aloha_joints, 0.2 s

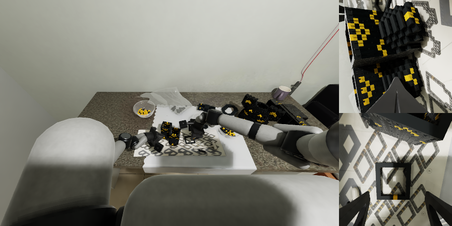R joints -30 31 -53 -89 -22 30 -61, 493 -73 54, -1 25 -97, 100 9 1, 69. L joints -2 34 -20 -82 -74 -43 -3, 492 106 44, 44 -73 -51, -37 37 -85, 0. Torso joints 700. Base. Camera 66 61 676, 70 1 -71, 0 -100 -1
[-0.038, 0.600, -0.346, -1.436, -1.288, -0.751, -0.055, 0.00, -0.519, 0.539, -0.929, -1.559, -0.386, 0.520, -1.062, 0.77, 0.700, 0.000, 0.000, 0.000]

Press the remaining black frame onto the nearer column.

[-0.033, 0.613, -0.351, -1.455, -1.267, -0.740, -0.092, 0.00, -0.495, 0.495, -0.932, -1.495, -0.418, 0.512, -1.038, 0.78, 0.700, 0.000, 0.000, 0.000]
